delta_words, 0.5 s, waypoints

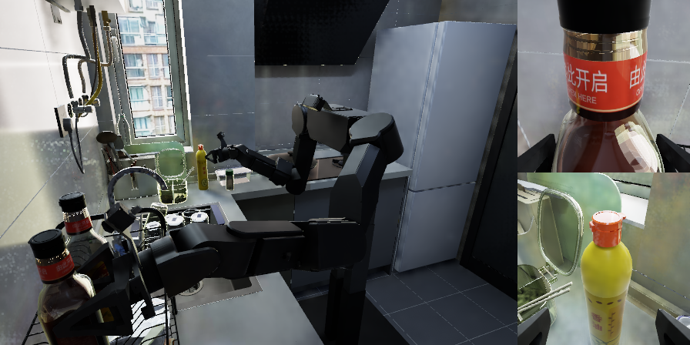R -235 448 1478, -83 26 49, 51 0 86, 74. L -234 283 298, -87 17 -46, -47 0 88, 73. Base. Camera 649, 0 34 94, 100 0 0

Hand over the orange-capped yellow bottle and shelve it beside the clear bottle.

R left 51 down 19 away 36 open 1 L right 50 up 6 away 26 open 1 B500500500
